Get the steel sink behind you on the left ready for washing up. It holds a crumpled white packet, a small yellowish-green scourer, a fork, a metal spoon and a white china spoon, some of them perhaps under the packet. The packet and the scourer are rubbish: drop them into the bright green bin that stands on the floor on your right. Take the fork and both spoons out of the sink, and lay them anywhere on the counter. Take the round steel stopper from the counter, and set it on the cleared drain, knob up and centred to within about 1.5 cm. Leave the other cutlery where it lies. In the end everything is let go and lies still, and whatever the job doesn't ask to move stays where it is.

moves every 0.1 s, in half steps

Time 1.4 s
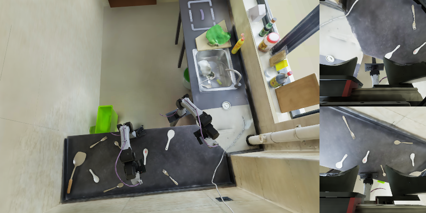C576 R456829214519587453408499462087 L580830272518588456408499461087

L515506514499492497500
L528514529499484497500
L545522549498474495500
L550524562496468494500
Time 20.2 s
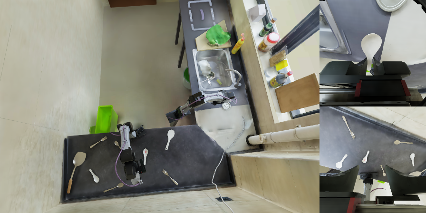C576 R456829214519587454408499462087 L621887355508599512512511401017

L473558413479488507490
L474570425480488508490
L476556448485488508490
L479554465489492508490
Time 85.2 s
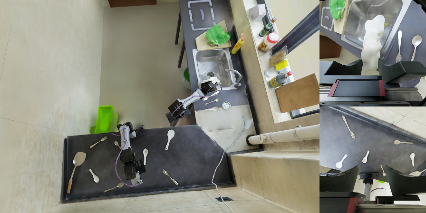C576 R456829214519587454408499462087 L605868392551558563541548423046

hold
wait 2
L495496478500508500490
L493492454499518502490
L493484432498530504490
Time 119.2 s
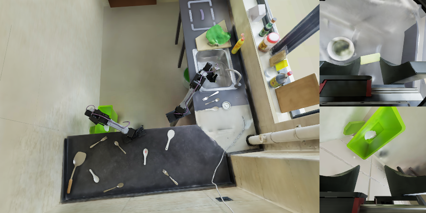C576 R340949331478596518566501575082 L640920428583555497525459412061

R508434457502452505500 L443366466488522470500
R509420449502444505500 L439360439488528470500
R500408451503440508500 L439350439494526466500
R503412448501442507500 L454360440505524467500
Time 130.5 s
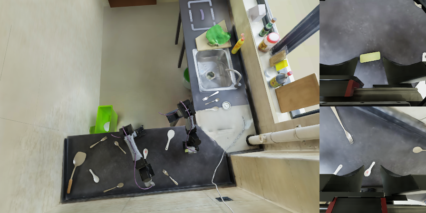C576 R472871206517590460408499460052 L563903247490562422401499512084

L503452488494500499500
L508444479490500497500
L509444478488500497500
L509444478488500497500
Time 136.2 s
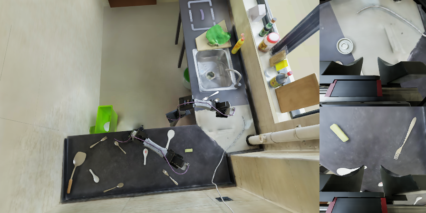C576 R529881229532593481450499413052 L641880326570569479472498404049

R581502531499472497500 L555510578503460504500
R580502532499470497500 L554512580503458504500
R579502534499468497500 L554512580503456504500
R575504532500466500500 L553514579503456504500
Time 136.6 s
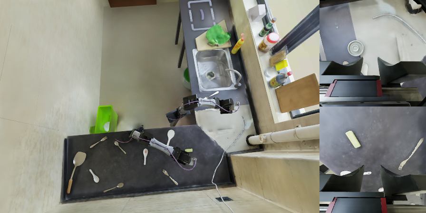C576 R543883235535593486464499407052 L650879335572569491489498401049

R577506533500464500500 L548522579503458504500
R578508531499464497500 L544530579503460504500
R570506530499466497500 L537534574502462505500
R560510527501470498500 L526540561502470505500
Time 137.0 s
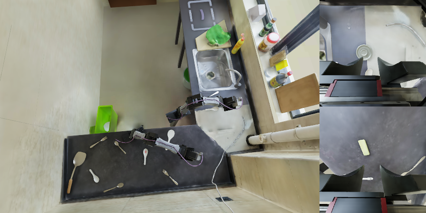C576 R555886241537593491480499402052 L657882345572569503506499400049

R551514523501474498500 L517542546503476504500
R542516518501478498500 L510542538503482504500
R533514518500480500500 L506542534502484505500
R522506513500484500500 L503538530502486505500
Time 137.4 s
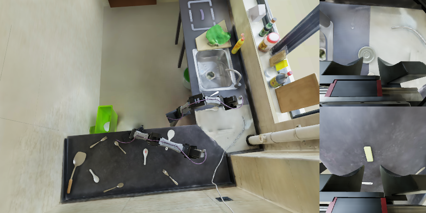C576 R562890244537593495490499400052 L660885348572569508512499401049

R516506508501488498500 L501530525502488505500
R511506505501492498500 L500524522503490504500
R512510503501494498500 L498522521503492504500
R512514503501494498500 L498522521503492504500
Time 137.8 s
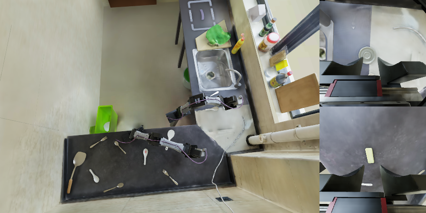C576 R563891245538592496493499400052 L660886348572569509513499401049

R511518505500492500500 L497522521502492505500
R508520506500492500500 L497520516500492504500
R506518505500494500500 L497512510
R503514504 L500506504
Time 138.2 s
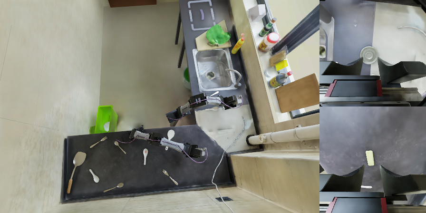C576 R565893245539592496495498400052 L660888350570570511516500401049

R497514505
R496514505
R496514503
R496514503
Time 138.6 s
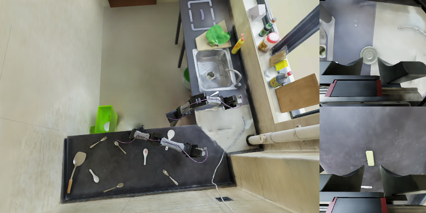C576 R565893245539592496495498400052 L660888351570570512517500401049

R496512503
R496508503
R496502503
hold
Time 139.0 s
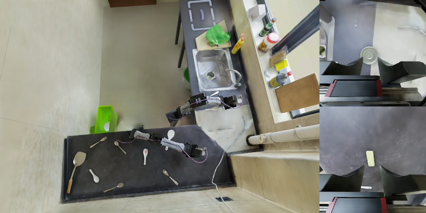C576 R565894246538592497496498400052 L660888351570570512517500401049

hold
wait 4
R503516504 L501518503
R505536504 L504538506
R505548507 L499554506
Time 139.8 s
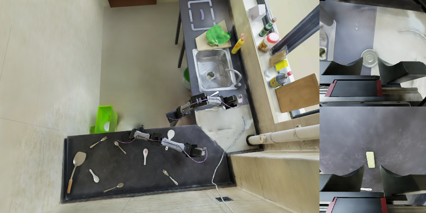C576 R565897246539592497497498400052 L662890352572568513517500402049

R505550509 L489568504499502506500
R501542507 L483558498500502509500
R500532504 L482544496500502509500
R500522500 L485532495499504506500
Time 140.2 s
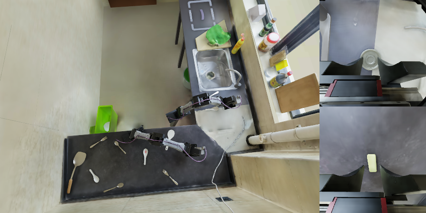C576 R565903247538592498498498400052 L662896353571569513518500402049

R503518499 L487528496
R502516501 L485528495500504504500
R500512500 L485526495499502506500
R500510500 L485520495501504507495
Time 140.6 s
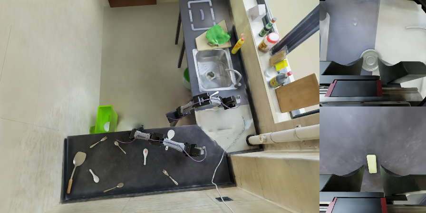C576 R565905247538592498498498400052 L662898353572569513518500402048

R503508499 L485518495499504506495
R503508499 L485516495500504504500
R503506499 L485516495500504504500
R503504499 L487514494
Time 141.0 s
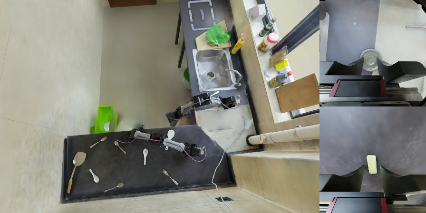C576 R565905247538592498498499400052 L662898353572569513518500402044

L487514494499502506500
L487512494499502506494
L489512495500500504494
L489512495
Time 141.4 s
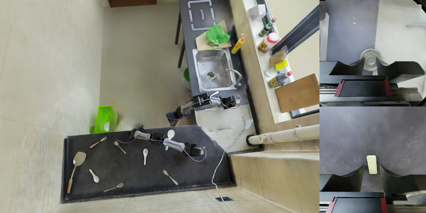C576 R565906247538592498497499400052 L662898353572569513517501401039

L489510495
L491510496
L493508496
R503498499500500500465 L495508497498500504461
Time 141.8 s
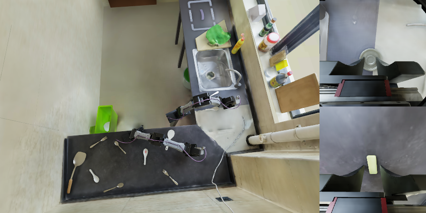C576 R565906248538592498497499400044 L661898353571569513517501401036

R503498499501500498465 L496508500498500504461
R502498496500500500481 L498504499499500502468
R500498496 L501504498499500502468
R501498494 L501504498499500502468
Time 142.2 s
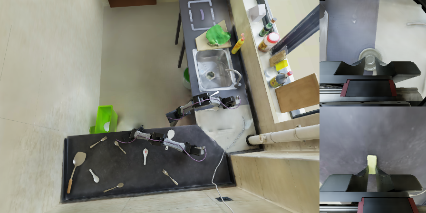C576 R566906248538592498497499400020 L661899353571569513517501401033

R500498496
R500490496 L501494498
R497482496 L501486498
R497462496 L502466501
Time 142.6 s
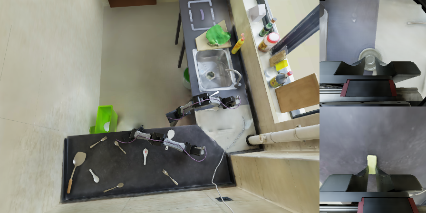C576 R565905248537593499497500400020 L660899353570571513517501401033

R500444496 L506448501
R505422494 L513420502501500494490
R505408494499500493500 L521394503502500487490
R505428494497500492500 L535396506503500481490
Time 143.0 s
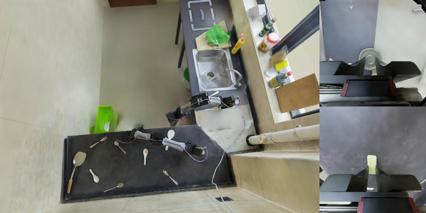C576 R565897248536593499497500400020 L654898352560579511517501401033

R505452494497500492500 L549398508504500473490
R500466496 L554402508504500469490
R500466496 L550406507505500471490
R500466496 L550408507505500471490
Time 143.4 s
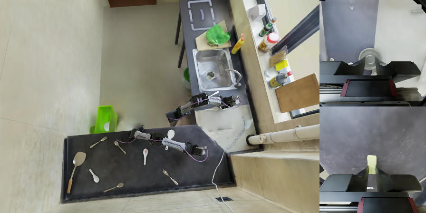C576 R565896248536593499497500400020 L655897352561579511517501401033

R500466496 L549408508505500471490
R502466496498500495500 L543418508503500475490
R504466497498500495500 L529448505502500483490
R505470498499500493500 L511482501501500494490
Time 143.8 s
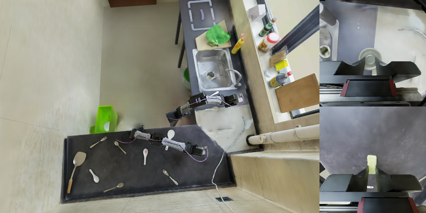C576 R565895248536593499497500400020 L660885353570570513517501401033

R504476497498500495500 L501504498
R500486500 L498508499
L498506499
R500504500 L498506499
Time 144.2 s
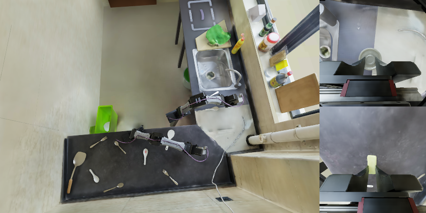C576 R566891248539592498497499400020 L661885353570570513517501401033

R500506500 L500506500
R500506500 L499506502
R500506500 L499506502
R500506500 L498506499
R500506500 L498506499
R500506500 L500506500
R500506500 L499506502
R498506499 L500506500
R486498493500508500500 L493492514498496499490
R472492489500516500500 L486478529497492496490
R455486483502526501500 L473476551496486494490
R443476475502532501500 L462474573495482488490
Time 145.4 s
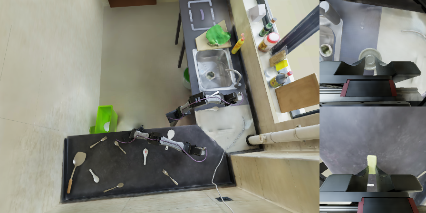C576 R562891247538593496491499400020 L659884358570570515521499402033

R443472470501536498500 L454476576494482486490
R442474469501536498500 L450488571494482486490
R438480472502538501500 L446498565493482488490
R436484471502538501500 L444502564492482489490
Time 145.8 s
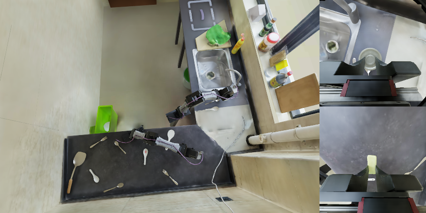C576 R554886242537592489475499403020 L652883371573564522533495406033

R451490476502530501500 L456500545493488492490
R450490475502530501500 L459498547495488488490
R443490475502532501500 L458500550494488486490
R434488470502536501500 L449502564492486485490
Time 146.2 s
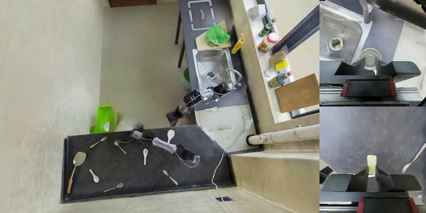C576 R547883238535592484461499408020 L647883382575560527541491409033

R451490474500528500500 L455502547494490490490
R449490473500528500500 L459502542492492489490
R442494474502530501500 L459500547494492486490
R429492468501536503500 L452502561493488483490
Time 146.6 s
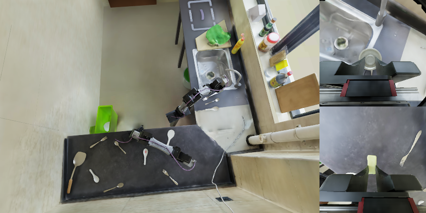C576 R539880233533592479448499414020 L641884393577555532547485413033

R444492473502530501500 L459504542494490490490
R442494474502530501500 L463512540491492491490
R432498476503530504500 L465518545492492489490
R419498469503534504500 L459526562492490489490
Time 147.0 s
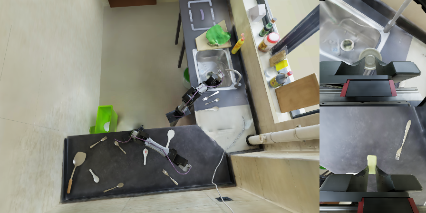C576 R532877227531591474436500423020 L636881404579548538552481417033

R435498477503528504500 L463538540489492495490
R433500478503528504500 L471550537487494498490
R426502477505530504500 L476548544488494497490
R412502470504534506500 L474552563489490495490
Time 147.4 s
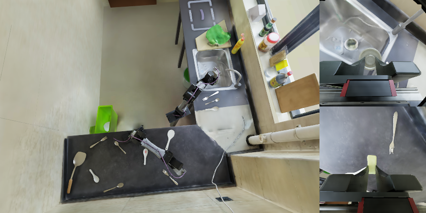C576 R522875221527591470426500433020 L631888413577548541557476421033

R431502477502528505500 L482534551494492495490
R430504479503528504500 L496524554497492496490
R421506479503528504500 L507524559497494496490
R406506474505534504500 L506536574498492499490
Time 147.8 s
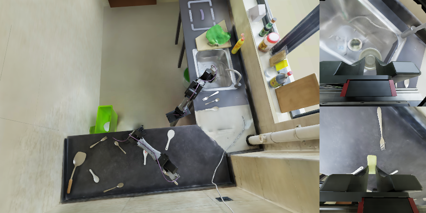C576 R512873216523591466417500444020 L630894423576548544560474425033

R426504482503526504500 L499534557496492498490
R427506485503526504500 L503536553498492504490
R420510486505526504500 L512538557499492506490
R405510480505530504500 L517546571501490512490
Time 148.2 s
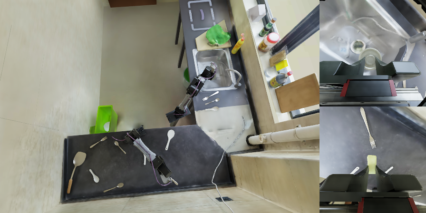C576 R501871211518591463410500456020 L632900431574550545563473427033

R424510487505524504500 L505544554499490511490
R427512491505522504500 L505548554501488516490
R421514493505524504500 L511550559503488521490
R405516489506528505500 L520558568506488525490
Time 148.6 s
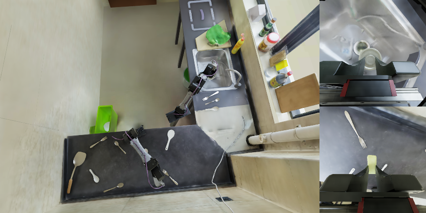C576 R489871206513591461405500468020 L635907440567556548569477431033

R427512495505522503500 L510548552506490521490
R428514498505520503500 L517552544506492523490
R420516501505520503500 L525554544506494525490
R406518496505522503500 L535562551508494529490
